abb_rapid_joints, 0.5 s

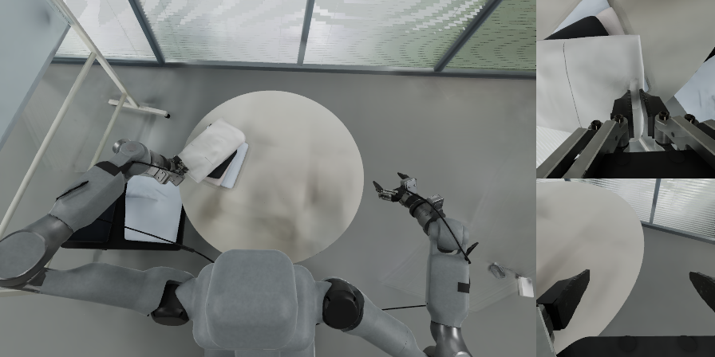R joints -129 31 102 112 60 -34 -37, 415 -463 164, 76 30 -58, 37 -93 0, 100. L joints 85 32 -42 -110 -18 -18 48, 439 292 121, 25 -23 -94, -68 65 -34, 9. Camera 64 -20 1186, 31 -1 -95, 2 -100 1
T_ROB_R: MoveAbsJ [-128.5,31.4,101.7,111.7,60.2,-33.9,-37.1], vmax, fine, tool0;
T_ROB_R: g_MoveTo 100.4;
T_ROB_L: MoveAbsJ [84.7,31.8,-42.4,-110.2,-18.3,-18.1,47.9], vmax, fine, tool0;
T_ROB_L: g_MoveTo 9.4;

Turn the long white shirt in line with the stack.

T_ROB_L: MoveAbsJ [80.2,33.3,-42.7,-114.8,-24.6,-7.9,50.1], vmax, fine, tool0;
T_ROB_L: g_MoveTo 0.0;
